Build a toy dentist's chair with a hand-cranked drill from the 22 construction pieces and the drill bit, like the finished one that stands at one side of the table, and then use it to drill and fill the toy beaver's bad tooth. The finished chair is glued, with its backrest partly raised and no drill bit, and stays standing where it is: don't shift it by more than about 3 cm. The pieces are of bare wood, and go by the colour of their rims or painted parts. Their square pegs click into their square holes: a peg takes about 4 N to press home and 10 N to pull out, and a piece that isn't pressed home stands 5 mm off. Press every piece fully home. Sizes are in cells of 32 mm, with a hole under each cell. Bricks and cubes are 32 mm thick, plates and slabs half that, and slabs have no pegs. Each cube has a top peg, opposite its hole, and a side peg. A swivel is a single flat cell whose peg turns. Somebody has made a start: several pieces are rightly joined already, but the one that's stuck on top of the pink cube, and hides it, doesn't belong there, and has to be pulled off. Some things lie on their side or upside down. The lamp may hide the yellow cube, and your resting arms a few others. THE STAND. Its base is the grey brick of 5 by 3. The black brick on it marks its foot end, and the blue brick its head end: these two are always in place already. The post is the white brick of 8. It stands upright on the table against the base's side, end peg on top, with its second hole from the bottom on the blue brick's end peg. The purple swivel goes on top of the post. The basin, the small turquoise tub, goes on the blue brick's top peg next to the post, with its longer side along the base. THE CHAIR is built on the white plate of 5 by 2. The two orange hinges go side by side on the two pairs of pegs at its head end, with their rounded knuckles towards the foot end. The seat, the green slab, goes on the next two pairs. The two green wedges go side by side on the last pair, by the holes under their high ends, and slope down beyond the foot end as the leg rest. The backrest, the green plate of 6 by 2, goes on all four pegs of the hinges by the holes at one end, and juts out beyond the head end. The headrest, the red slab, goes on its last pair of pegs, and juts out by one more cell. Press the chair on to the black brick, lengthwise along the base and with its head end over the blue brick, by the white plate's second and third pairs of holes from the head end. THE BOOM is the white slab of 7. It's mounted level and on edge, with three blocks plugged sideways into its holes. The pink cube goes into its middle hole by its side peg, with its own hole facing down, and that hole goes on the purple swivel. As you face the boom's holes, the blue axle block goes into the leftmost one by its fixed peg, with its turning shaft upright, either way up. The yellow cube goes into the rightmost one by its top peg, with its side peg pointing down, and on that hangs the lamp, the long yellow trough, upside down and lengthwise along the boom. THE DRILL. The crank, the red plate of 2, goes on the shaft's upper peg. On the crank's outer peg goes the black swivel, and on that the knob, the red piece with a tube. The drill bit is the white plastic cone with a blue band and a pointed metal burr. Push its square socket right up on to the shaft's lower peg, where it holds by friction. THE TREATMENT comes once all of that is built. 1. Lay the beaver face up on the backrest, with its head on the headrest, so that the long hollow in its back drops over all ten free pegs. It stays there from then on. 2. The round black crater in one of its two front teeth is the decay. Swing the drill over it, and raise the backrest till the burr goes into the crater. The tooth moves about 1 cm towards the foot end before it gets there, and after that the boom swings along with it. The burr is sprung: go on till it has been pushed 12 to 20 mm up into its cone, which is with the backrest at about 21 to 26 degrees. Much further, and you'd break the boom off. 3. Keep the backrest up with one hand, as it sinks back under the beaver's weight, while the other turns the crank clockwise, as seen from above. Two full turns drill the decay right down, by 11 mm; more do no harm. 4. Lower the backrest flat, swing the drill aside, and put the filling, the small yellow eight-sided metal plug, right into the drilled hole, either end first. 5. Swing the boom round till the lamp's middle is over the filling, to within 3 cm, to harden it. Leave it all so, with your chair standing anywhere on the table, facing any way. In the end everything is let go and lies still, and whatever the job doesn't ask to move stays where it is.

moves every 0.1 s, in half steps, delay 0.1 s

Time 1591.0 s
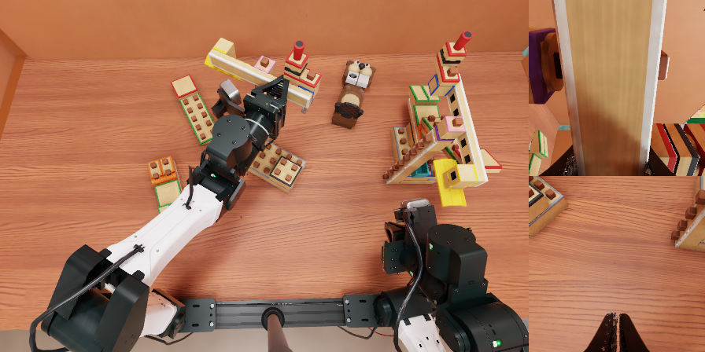C570 R563656281488573567598499518000 L511624347550497586497400499031

L502508502501502506490
L499508504500500508490
L497508504497500504490
L496506501496498499490
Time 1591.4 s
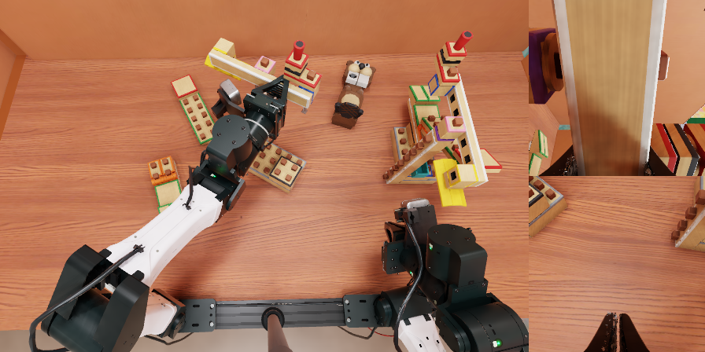C570 R563656281488573567598499518000 L511624347550497586497400499031

L496500499496500497490
L497494495
L499496496
L498496498500502500490
L498498500500500500490
